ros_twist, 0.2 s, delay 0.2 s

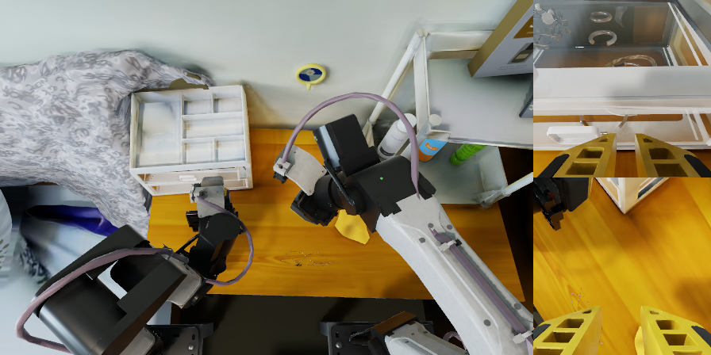R 259 -77 160, 22 34 -91, 83 -56 -1, 27. L 312 108 38, 91 5 -40, 6 -100 1, 12. Camera 65 -4 776, 35 0 -94, -1 -100 0

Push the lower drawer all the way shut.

right_twist: {linear: {x: 0.000, y: 0.000, z: 0.000}, angular: {x: 0.00, y: 0.00, z: 0.00}}
right_gripper: {position: 0.028}
left_twist: {linear: {x: 0.000, y: 0.000, z: 0.000}, angular: {x: 0.00, y: 0.00, z: 0.00}}
left_gripper: {position: 0.011}
